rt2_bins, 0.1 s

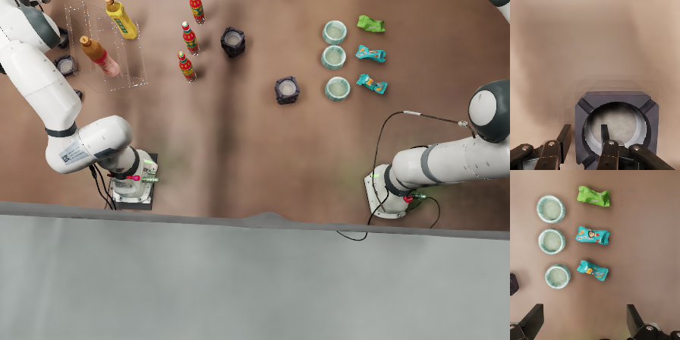R 508 -465 444, -9 1 -100, 1 -100 -1, 88. L 564 969 30, -2 -2 -100, -29 -96 3, 36. Camera -202 12 1210, 18 1 -98, 6 -100 0

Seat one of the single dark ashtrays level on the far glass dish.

0 128 128 128 128 128 128 0 128 128 128 128 128 128 162
